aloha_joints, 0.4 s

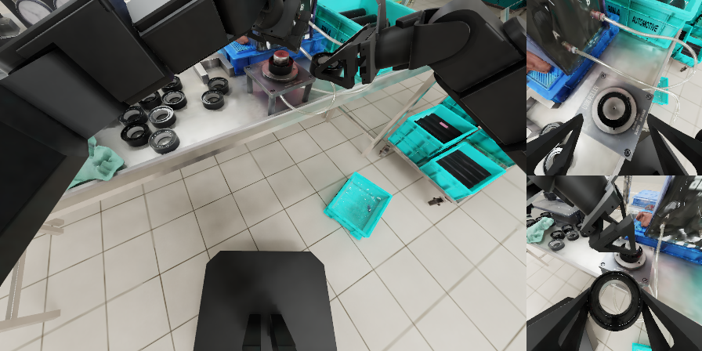R joints -57 46 50 -109 -74 4 51, 588 -108 158, 49 71 -51, 82 -57 0, 67. L joints 75 -16 -67 88 62 34 -71, 688 -13 154, 56 -34 -76, -51 -86 0, 90. Torso joints 100. Base. Camera 219 27 343, 49 -1 -87, 1 -100 2
[1.317, -0.278, -1.171, 1.535, 1.086, 0.591, -1.236, 0.90, -0.995, 0.810, 0.868, -1.901, -1.292, 0.065, 0.891, 0.67, 0.100, 0.000, 0.000, 0.000]

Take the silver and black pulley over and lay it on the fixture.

[1.362, -0.405, -1.144, 1.532, 1.208, 0.407, -1.366, 0.92, -1.005, 0.688, 0.926, -1.889, -1.246, 0.059, 0.891, 0.55, 0.100, 0.000, 0.000, 0.001]
